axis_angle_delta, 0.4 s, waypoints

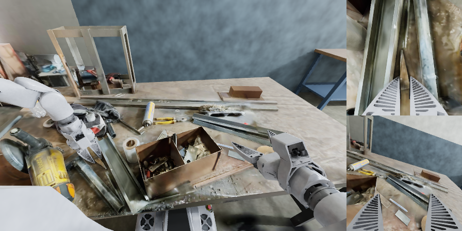R 114 -256 240, 92 1 -38, 14 -94 31, 119. L 180 403 20, -4 -14 -99, -72 69 -7, 23. Base. Camera -222 24 620, 78 0 -63, 0 -100 1

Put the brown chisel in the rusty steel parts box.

left position: 0.1 0.1 0.0; rotation: 0.96 -0.22 0.17 0.3; gripper: 0.9
base: 0.0 0.0 0.0
